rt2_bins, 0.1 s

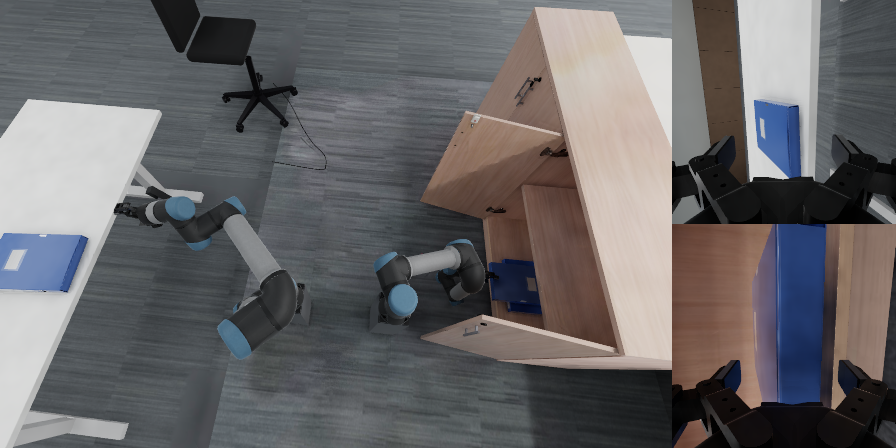R 287 -870 68, -7 -97 -25, -1 25 -97, 85. L 126 772 868, 0 89 -46, 0 -46 -89, 85. Camera -269 -6 1855, 41 4 -91, 11 -99 0

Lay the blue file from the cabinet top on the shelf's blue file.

0 126 129 133 134 127 131 0 128 128 128 128 128 128 0
